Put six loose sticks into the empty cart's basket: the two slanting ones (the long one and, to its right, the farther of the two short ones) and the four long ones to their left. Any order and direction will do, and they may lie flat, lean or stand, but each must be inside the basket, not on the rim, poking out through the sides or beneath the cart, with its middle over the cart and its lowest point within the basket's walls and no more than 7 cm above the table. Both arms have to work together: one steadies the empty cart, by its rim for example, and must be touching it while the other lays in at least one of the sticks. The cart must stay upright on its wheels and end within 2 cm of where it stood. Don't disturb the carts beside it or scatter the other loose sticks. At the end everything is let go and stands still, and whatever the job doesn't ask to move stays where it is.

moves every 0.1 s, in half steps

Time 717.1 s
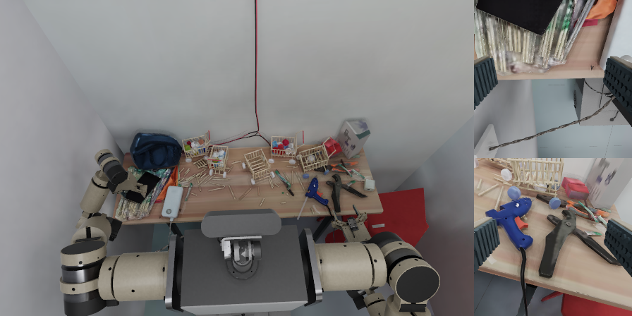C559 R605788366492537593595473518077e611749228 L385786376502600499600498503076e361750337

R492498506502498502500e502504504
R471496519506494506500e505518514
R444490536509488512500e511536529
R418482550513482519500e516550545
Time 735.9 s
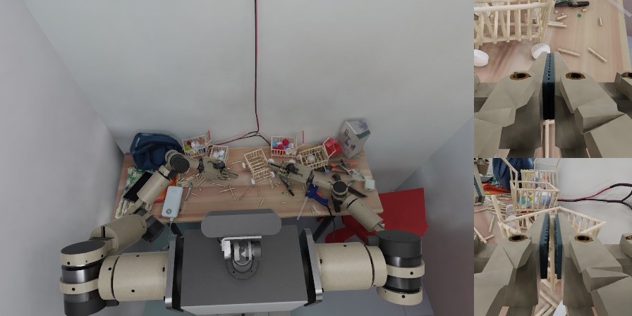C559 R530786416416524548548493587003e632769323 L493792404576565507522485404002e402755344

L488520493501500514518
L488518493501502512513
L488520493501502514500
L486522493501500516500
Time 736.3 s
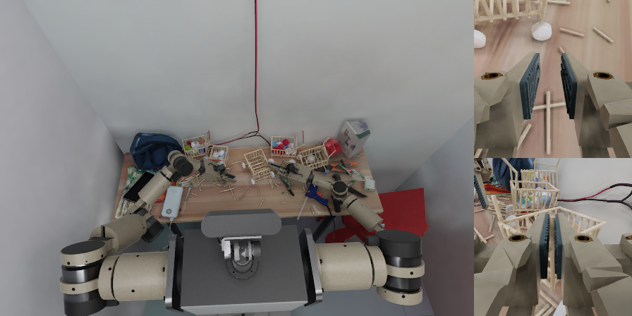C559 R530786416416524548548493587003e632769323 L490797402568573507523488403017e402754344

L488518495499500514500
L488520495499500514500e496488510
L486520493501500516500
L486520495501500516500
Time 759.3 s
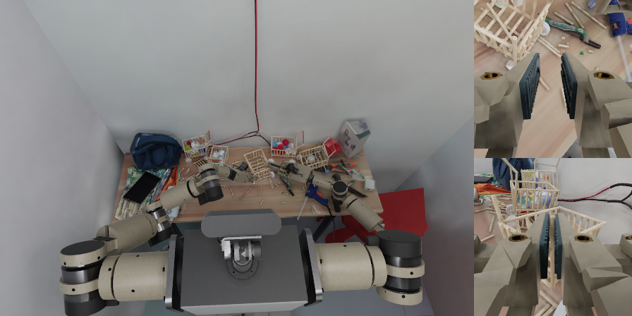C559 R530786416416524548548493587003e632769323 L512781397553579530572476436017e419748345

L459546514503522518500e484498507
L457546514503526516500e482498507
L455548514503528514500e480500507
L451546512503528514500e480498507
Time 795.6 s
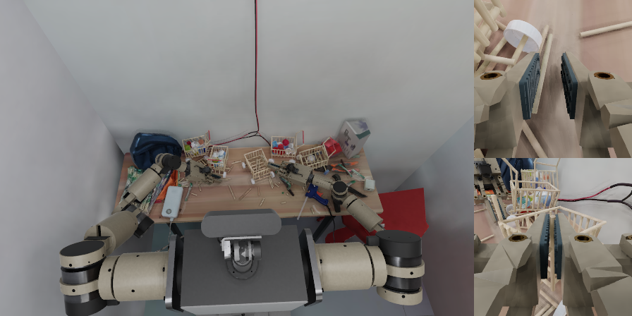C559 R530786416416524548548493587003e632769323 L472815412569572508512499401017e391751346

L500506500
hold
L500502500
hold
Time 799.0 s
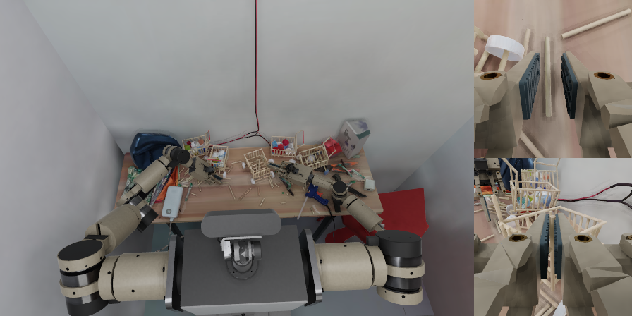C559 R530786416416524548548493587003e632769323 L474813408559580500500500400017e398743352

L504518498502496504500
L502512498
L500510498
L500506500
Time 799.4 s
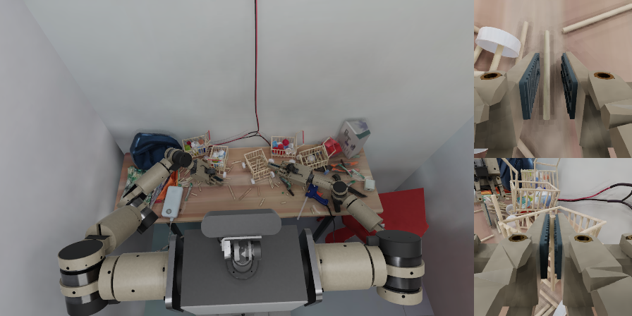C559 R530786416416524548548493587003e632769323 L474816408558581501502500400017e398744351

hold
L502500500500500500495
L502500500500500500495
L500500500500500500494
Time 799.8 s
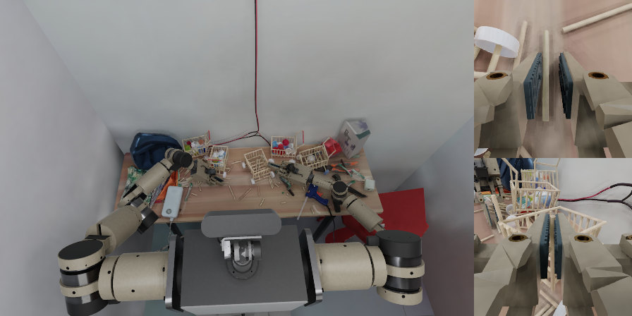C559 R530786416416524548548493587003e632769323 L475816408558581501502500400013e398744351

L500500500500500500495
L500500500500500500495
L500500500500500500495
L500500500500500500495
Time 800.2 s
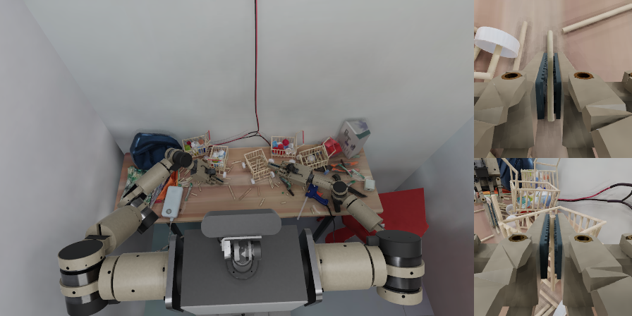C559 R530786416416524548548493587003e632769323 L475816408558581501502500400004e398744351

hold
hold
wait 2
L492500496500502510507
L486500489499506518500
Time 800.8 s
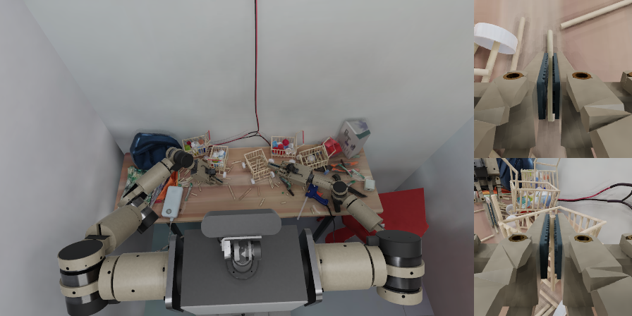C559 R530786416416524548548493587003e632769323 L474816408556583500501500400003e399744351

L490498492499506514500
L490498494501504514500
L488500491501504516500
L490502492499504516500
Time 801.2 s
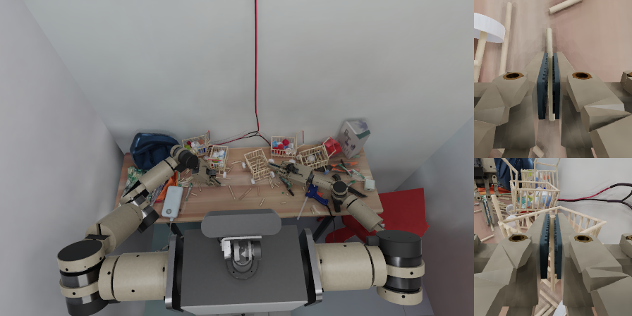C559 R530786416416524548548493587003e632769323 L471816406545589499497500400003e401741353

L494500496500502508500
L496500496502502508500
L492502494501504512500
L492500494502504510500
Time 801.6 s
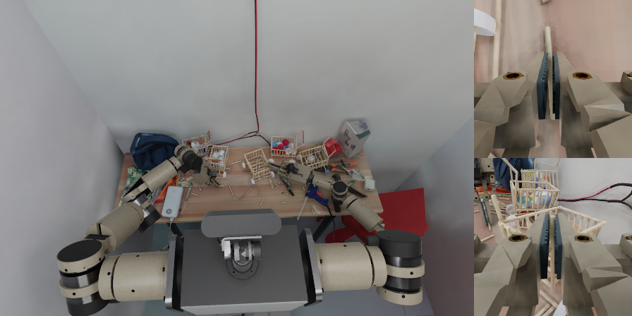C559 R530786416416524548548493587003e632769323 L470816404537593498494500400003e403739354

L492500494500502510500
L494500494500502508500
L496500496502502506500
L494500496500502508500e516504495
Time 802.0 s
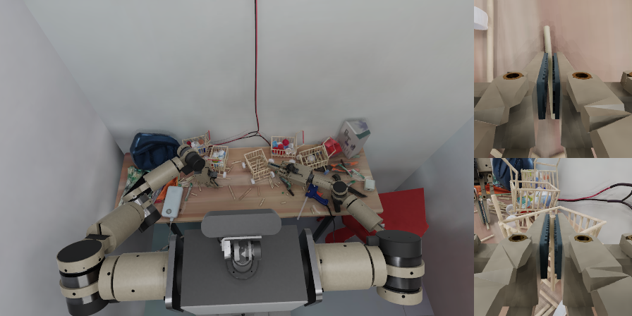C559 R530786416416524548548493587003e632769323 L468816403531595498493500400003e405738354

L494500496500502508500e520504495
L500500496500502506500
L498502496500502506500
L496500496
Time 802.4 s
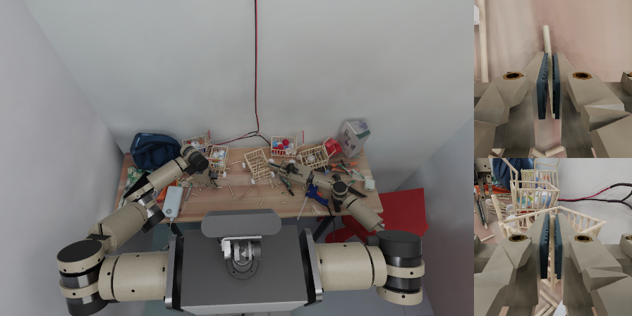C559 R530786416416524548548493587003e632769323 L467816402527596497491500400003e408738353

L496500498502502504500
L496500498502502506500
L498500496
L500500498500500502514
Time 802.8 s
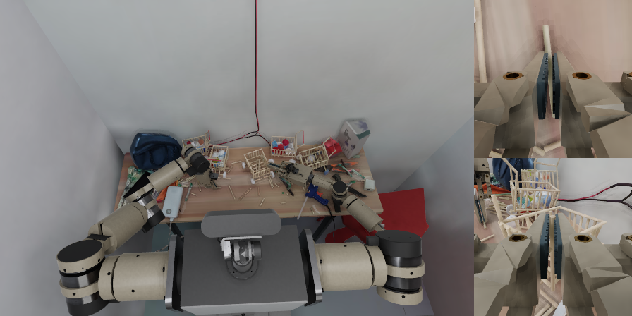C559 R530786416416524548548493587003e632769323 L467816402524597498490500401005e408738353

L500500500500500500506
hold
hold
hold
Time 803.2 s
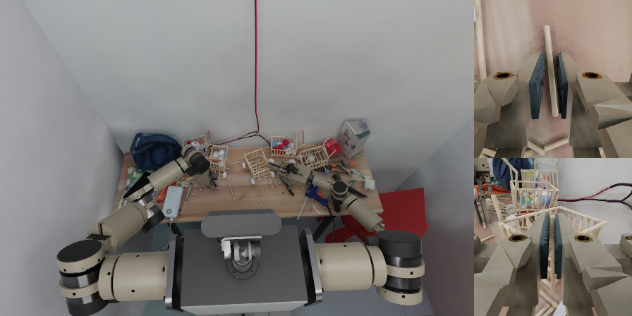C559 R530786416416524548548493587003e632769323 L467816402524597498490500401009e408738353

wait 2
L502500500
L504500500
L504500500
L504500500e512504495
L504502500e512504495
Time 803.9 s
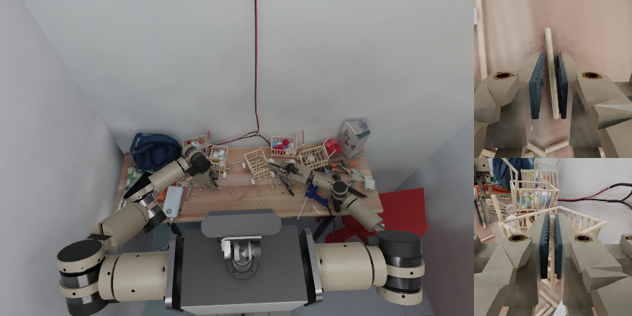C559 R530786416416524548548493587003e632769323 L467816402524597498490500401009e409738353

L506504498
hold
hold
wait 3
L500500500500500500495
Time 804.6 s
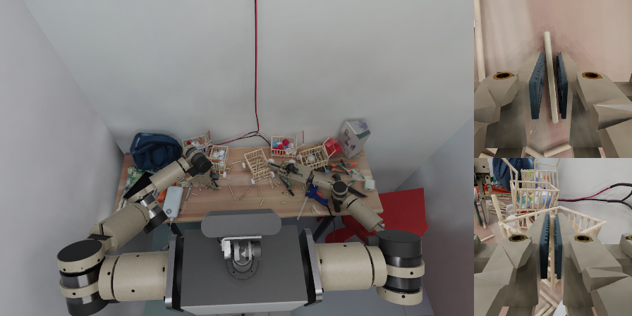C559 R530786416416524548548493587003e632769323 L468817402524597498490500401008e410738353

L500500500500500500495
L500500500500500500495
hold
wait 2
L500498500499500486507
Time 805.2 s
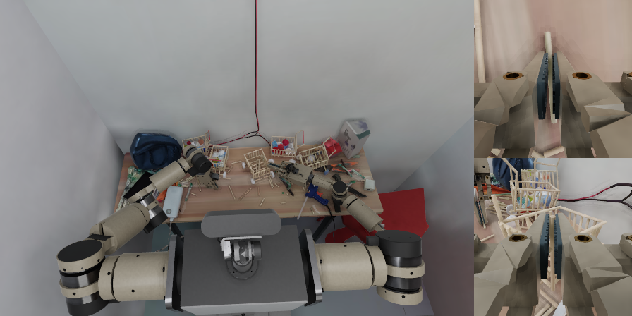C559 R530786416416524548548493587003e632769323 L468817402524597498490500401003e410738353

L498494500497500470500
L494496500496500464500
L494498500496500464500
L494500502496498464500
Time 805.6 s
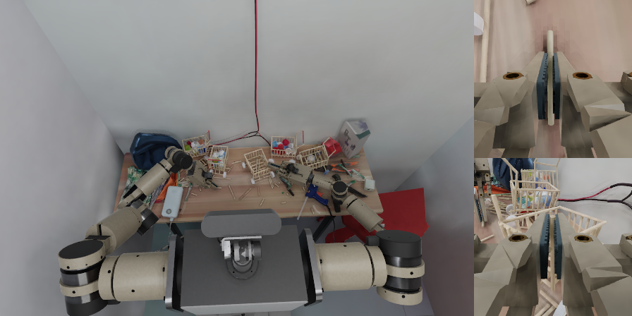C559 R530786416416524548548493587003e632769323 L468815402551586495489500401003e397746350

L494500502496498466500
L494500500496500466500
L494498500496500464500
L496492502497498480500
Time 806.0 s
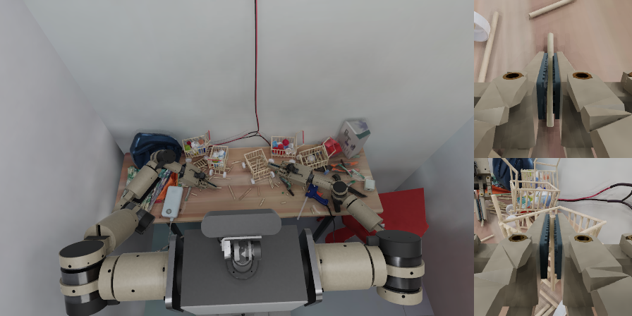C559 R530786416416524548548493587003e632769323 L467815402571570493490500401003e391750347

L498486502
L500472494
L501460488
L498476492
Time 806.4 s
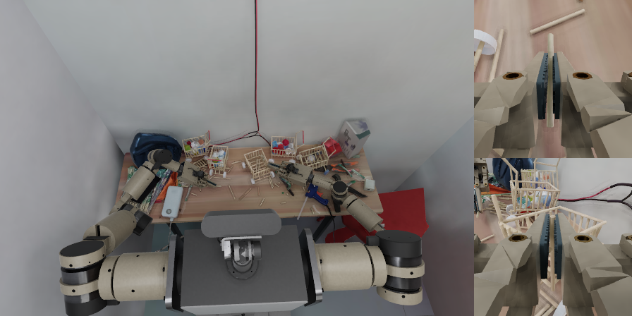C559 R530786416416524548548493587003e632769323 L467809401571570493490500400003e389751346

L498496498
hold
hold
L514490499498494500500
L530480499496490498500
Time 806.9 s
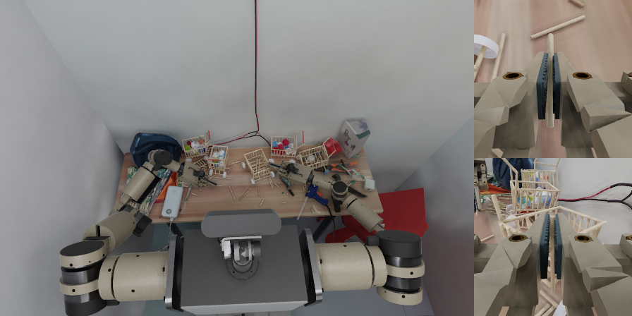C559 R530786416416524548548493587003e632769323 L469807400572570494493499400003e389752345

L534478498494488498500
L532478499494488498500
L532478499494488498500
L534476502492486498500
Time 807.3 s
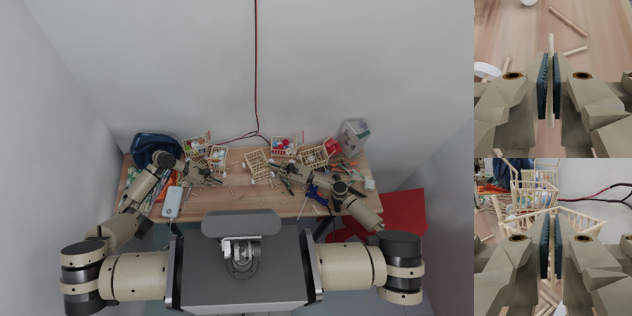C559 R530786416416524548548493587003e632769323 L476802400573568498503494400003e391754344

L532476501494486498500
L532476503494488498500
L532476503492488498500
L532474505492486498500
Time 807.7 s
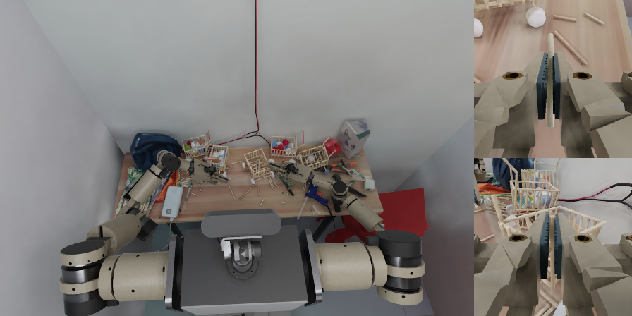C559 R530786416416524548548493587003e632769323 L483797401574567502513488402003e395755344

L532474507494486498500
L530474507494486498500
L530474507492486498500
L532474509492486498500
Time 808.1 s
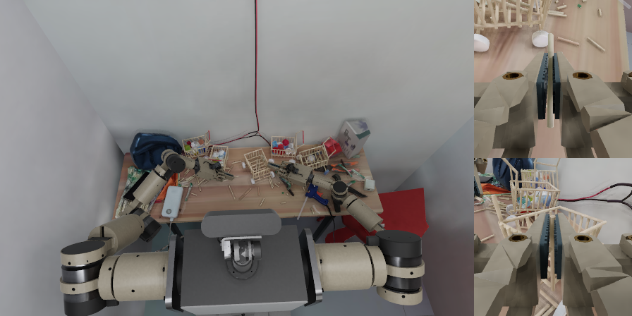C559 R530786416416524548548493587003e632769323 L489792403575566506524482405003e399754344

L531474513492484498500
L529474513492484498500
L529474513490484498500
L529476515490482496500
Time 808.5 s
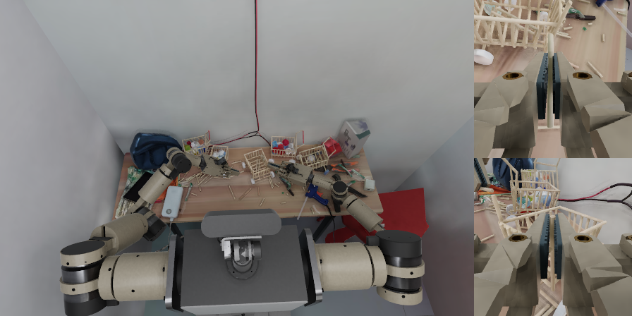C559 R530786416416524548548493587003e632769323 L495786406575565511535475410003e404753345

L529478517490482496500
L527480515490482498500e508484510
L525482517492482498500e501484512
L519488517492484498500
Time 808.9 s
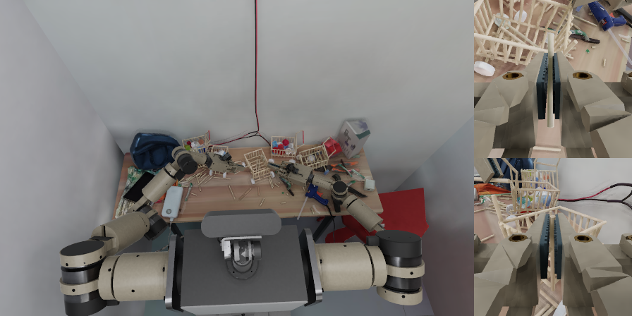C559 R530786416416524548548493587003e632769323 L501783410574565517547468418003e407751346

L517490513492488498500
L517490513492486498500
L519492517492482496500
L517494515492484496500e500488508
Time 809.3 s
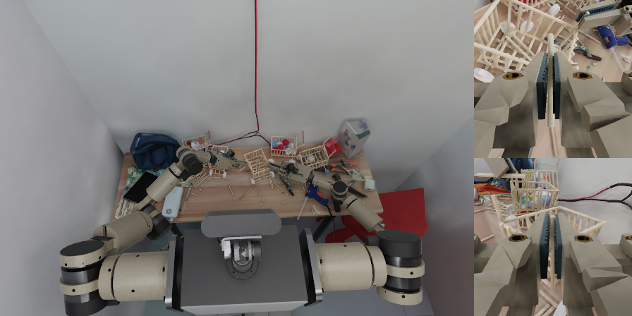C559 R530786416416524548548493587003e632769323 L505781413574564522555462426003e411749346

L517498515490484498500e497486512
L517500519490480498500
L517498515492482496500
L515504515490480498500
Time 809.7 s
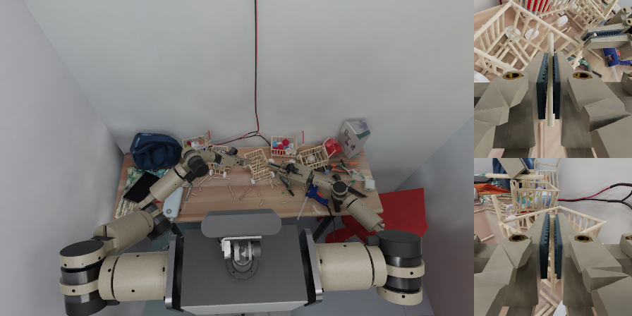C559 R530786416416524548548493587003e632769323 L508781417571564528564456437003e412748347

L517508519488476497500e508492504
L514506511492484496500e496490508
L509512512494482498500
L513516517490476498500
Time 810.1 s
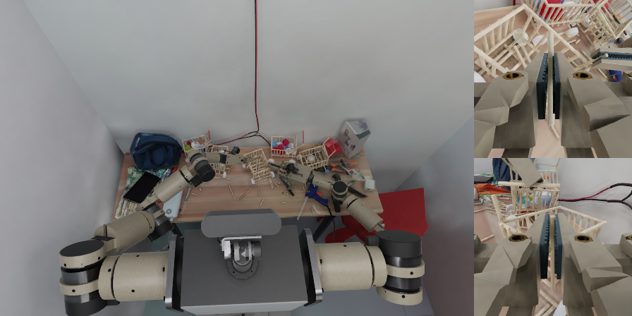C559 R530786416416524548548493587003e632769323 L511782420569564534571451450003e414747347

L512510509492484498500e508494502
L510512508492482498500e504496502
L509518512490476498500
L510514506494482498500
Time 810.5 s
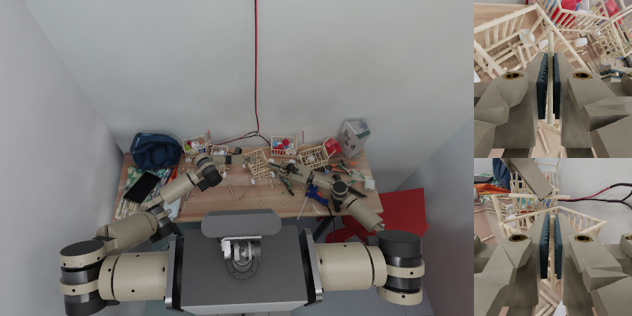C559 R530786416416524548548493587003e632769323 L513786423563566541577446466003e418747346

L508514504494484498500
L510518506492482498500e514496499
L510516506492482498500e514492501
L504508504496490500500
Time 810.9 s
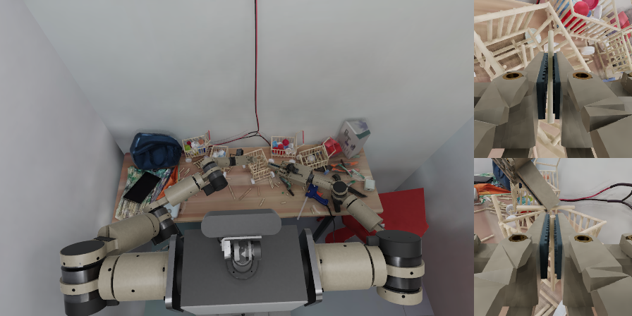C559 R530786416416524548548493587003e632769323 L515789424559567545580444479003e422747344

L506508502496490500500
L506512504494486500500
L506512502494488498500
L504510502496488498500
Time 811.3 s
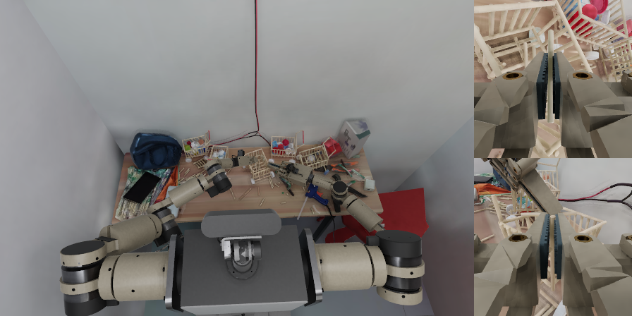C559 R530786416416524548548493587003e632769323 L516791425555568548581442489003e425746343

L504510502496490500500
L504510500496492500500e504490506
L504506502498490500500e502490506
L502508504498492500500
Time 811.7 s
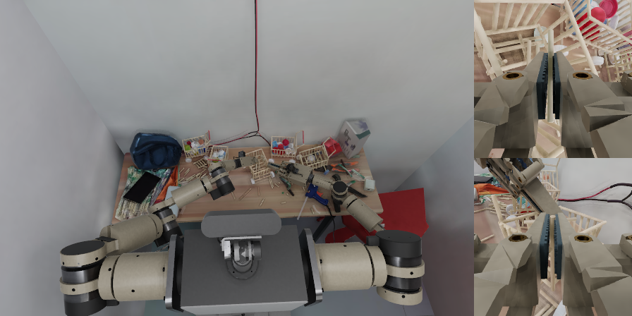C559 R530786416416524548548493587003e632769323 L516793425552569550581442496003e427745343

L504506502496494500500
L502506502496492500500
L502504500498492500500
L502504500
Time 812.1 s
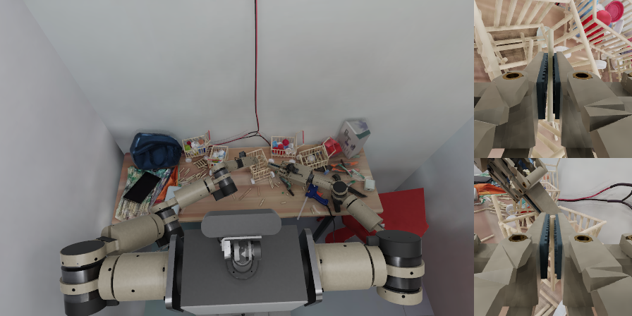C559 R530786416416524548548493587003e632769323 L517794426549570551581442501003e429744343

L504504500498496500500
L502502500
L500502502500498500500
L502504502
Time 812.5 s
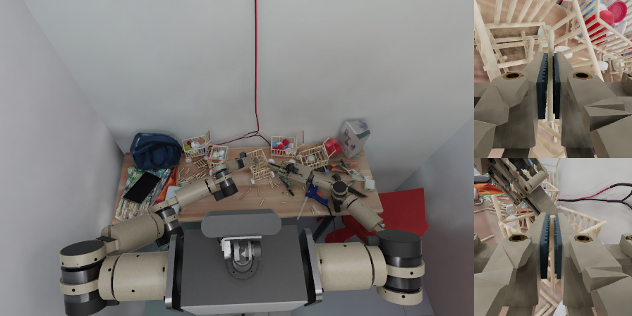C559 R530786416416524548548493587003e632769323 L517795426548571552581442503003e429743343

L502504500
L502504500500498500500
L502504500
L502504502
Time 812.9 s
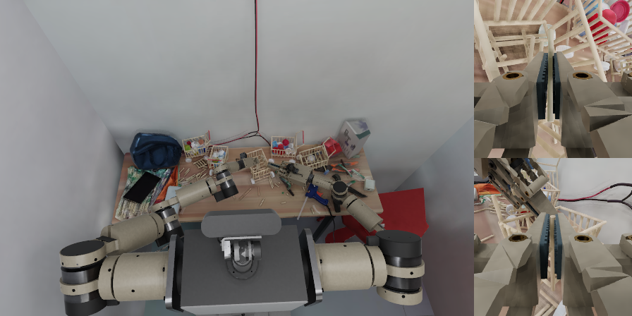C559 R530786416416524548548493587003e632769323 L518797426548571552581442504003e429742344

L502504502498498500500
L502502500
L502500500
hold
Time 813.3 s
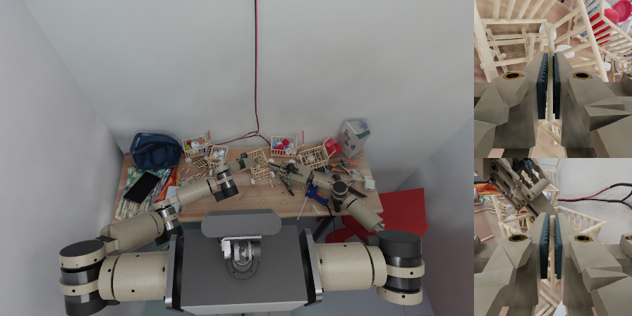C559 R530786416416524548548493587003e632769323 L518797426547571552581442505003e430741344

hold
hold
hold
L500500500500500498514
L500500500500500500507
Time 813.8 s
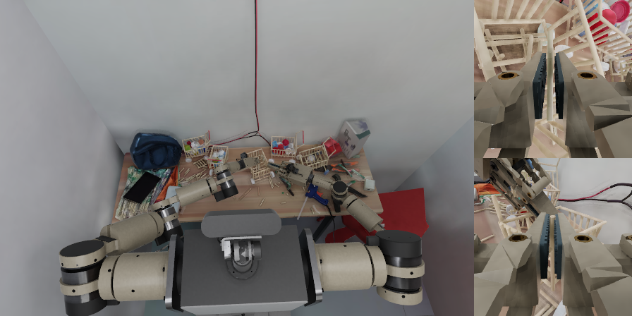C559 R530786416416524548548493587003e632769323 L518797426548571552581442505010e429741344

hold
hold
hold
hold
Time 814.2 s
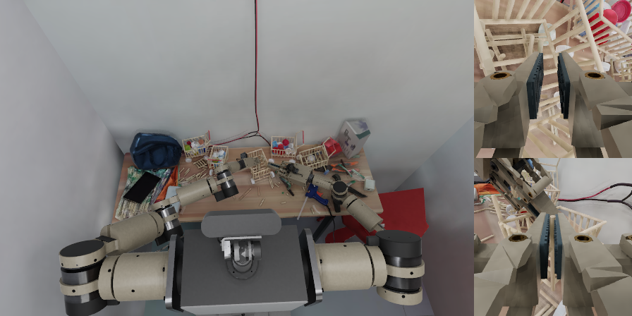C559 R530786416416524548548493587003e632769323 L518797426547571552581442505011e429740344

hold
L496484494502504504500
L494466490502508508500
L493456484503516514500
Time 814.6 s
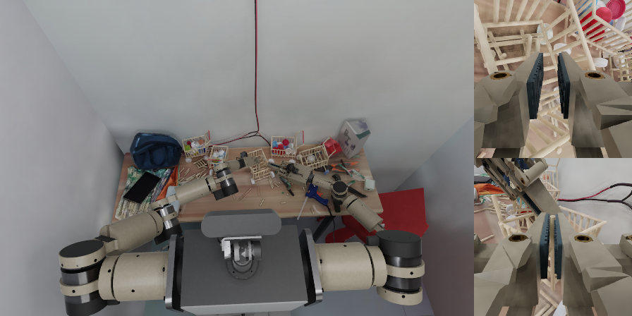C559 R530786416416524548548493587003e632769323 L517794425547572551583445503011e429740345

L489454475505522518500e498490506
L485458473505522520495e500492504
L487464471503522520495
L485466471503522520495
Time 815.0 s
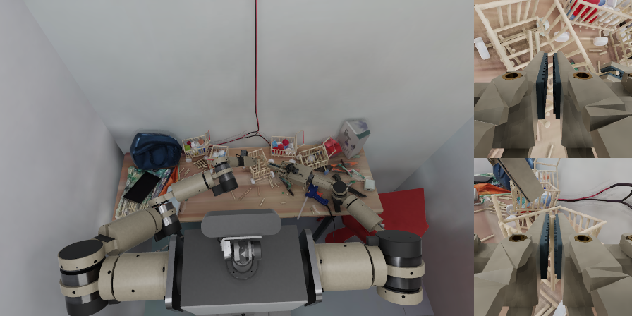C559 R530786416416524548548493587003e632769323 L514784418543579545590460484003e428737347

L481468469505522520500
L491482484503514512500
L498494498e506502496
Le506506494
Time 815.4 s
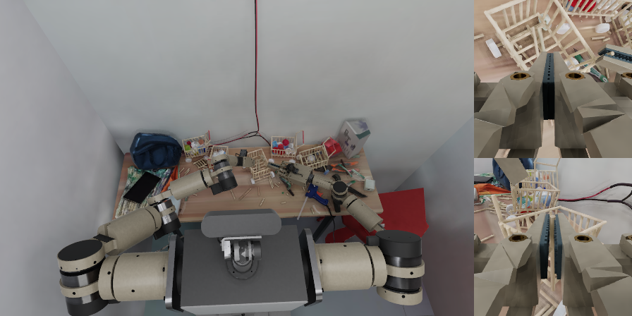C559 R530786416416524548548493587003e632769323 L512781415540581543591467476000e427735348

hold
hold
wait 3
L492510502500502502500e496506500
L470532501502508510500e484520499
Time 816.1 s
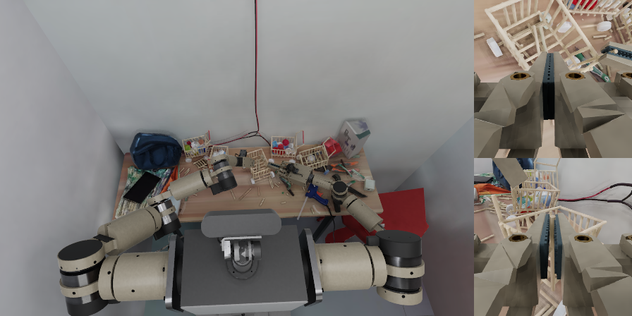C559 R530786416416524548548493587003e632769323 L512782415540581542591468476000e427735348

L442558497505518518500e468538497
L420580494507526524500e454552492
L406592488505528528500e448556488
L405592482503530530500e449554486
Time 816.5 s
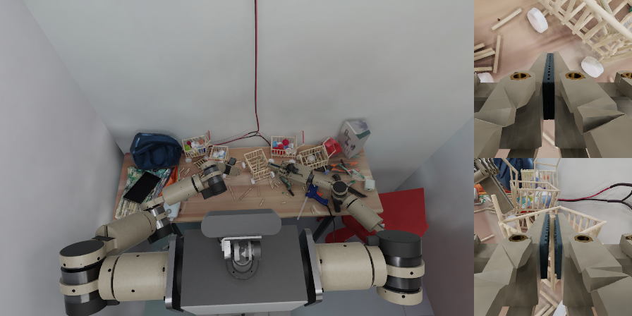C559 R530786416416524548548493587003e632769323 L496797414533586540590485458000e418745347

L413582478503528526500e453548482
L429564479503522520500e461540484
L457540486501514514500e476524489
L484514495500506506500e492508496
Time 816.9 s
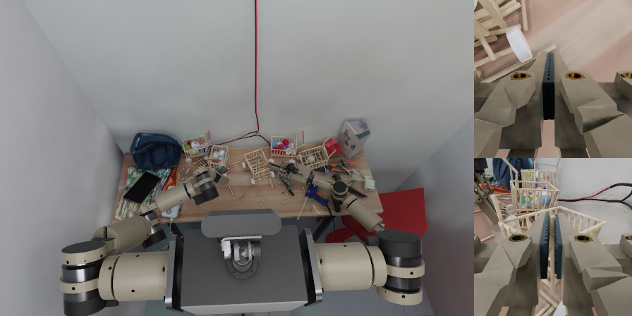C559 R530786416416524548548493587003e632769323 L481811410525590536582500443000e410753344

hold
hold
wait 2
L506504506
L509506512
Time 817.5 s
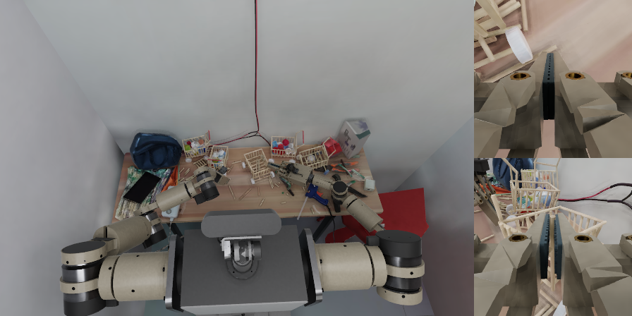C559 R530786416416524548548493587003e632769323 L481812411525590536582500443000e411753344

L511504517
L511504517e528498493
L511506517e530500491
L513510513
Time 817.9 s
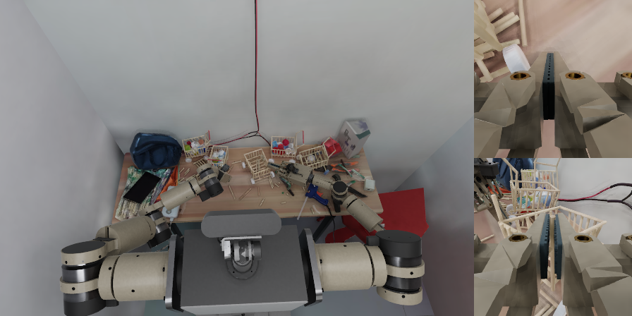C559 R530786416416524548548493587003e632769323 L484813414525590536582500443000e416752343

L509512512
L508514510
L504510506
L502506502
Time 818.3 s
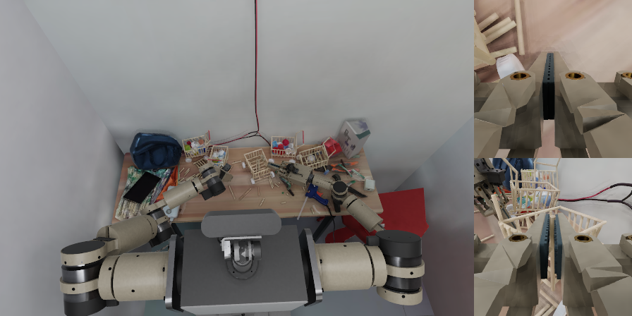C559 R530786416416524548548493587003e632769323 L485815416525590536582500443000e418750343

L500504500
L500504500
L498502494500486500500
L495502488500470500500
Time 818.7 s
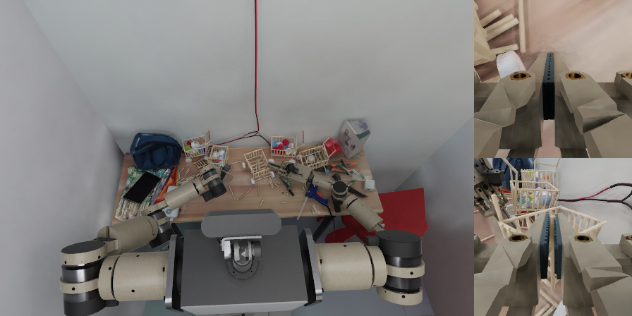C559 R530786416416524548548493587003e632769323 L484816415522590538586501450000e419751342

L497504486498466498500
L497502486498468498500
L495502486500468500500
L495504484500466500500
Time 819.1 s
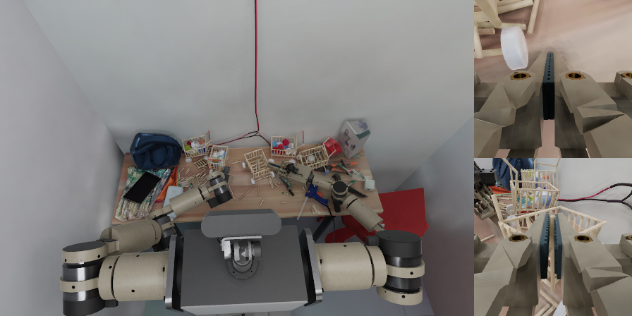C559 R530786416416524548548493587003e632769323 L483816413512590543596500473000e424753339

L495504484498466500500
L497502484498466500500
L498502490500482500500
L500500496
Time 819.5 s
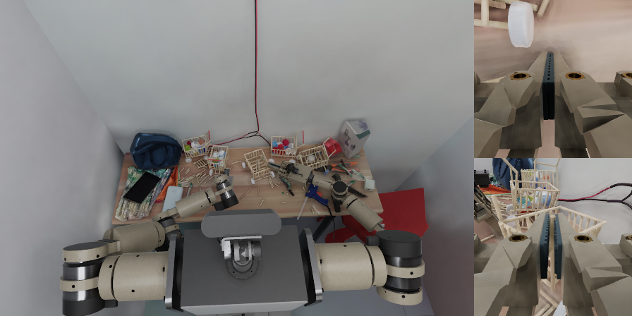C559 R530786416416524548548493587003e632769323 L483816411504590544600500491000e429752337

L500492500
L500484500
L500486498500516500500
L498494496502532498500
